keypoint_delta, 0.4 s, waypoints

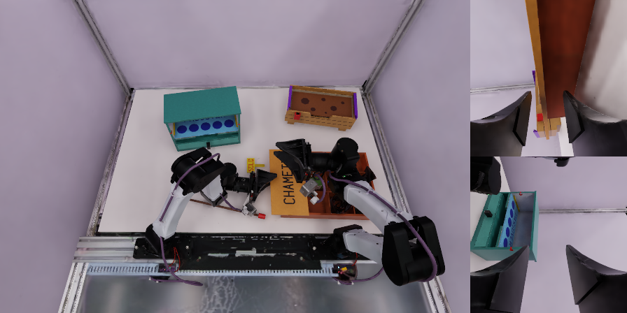R 119 692 405, -100 0 3, 0 -100 0, 52. L 120 906 406, 99 9 -10, -9 100 2, 43. Camera 954, -2 87 49, 100 2 0

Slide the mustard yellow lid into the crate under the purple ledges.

R500500500500504500500495500 L506499501502500508501491510
